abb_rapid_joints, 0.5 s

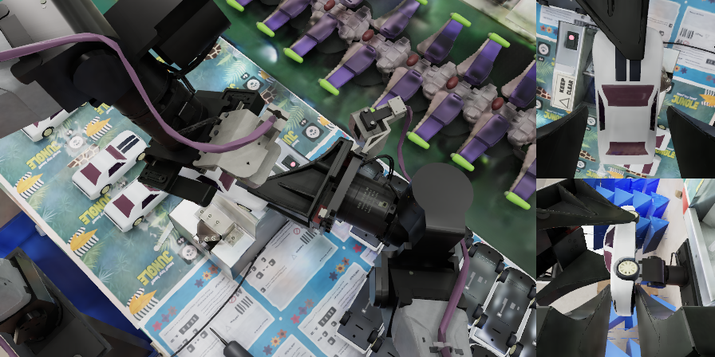R joints 38 126 92 32 -66 81, 306 147 229, -25 97 -2, 12 1 -99, 22. L joints -11 85 90 -75 27 60, 287 204 234, 22 -50 -84, -96 -26 -10, 74. Camera 150 -3 758, 29 27 -92, 68 -74 0
T_ROB_R: MoveAbsJ [38.3,126.4,92.1,31.7,-66.1,80.7], vmax, fine, tool0;
T_ROB_R: g_MoveTo 22.0;
T_ROB_L: MoveAbsJ [-11.5,84.8,90.4,-74.8,26.5,60.1], vmax, fine, tool0;
T_ROB_L: g_MoveTo 74.2;

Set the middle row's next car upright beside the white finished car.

T_ROB_R: g_MoveTo 4.0;
T_ROB_L: MoveAbsJ [-12.5,84.7,90.4,-73.7,27.1,59.4], vmax, fine, tool0;
T_ROB_L: g_MoveTo 73.6;
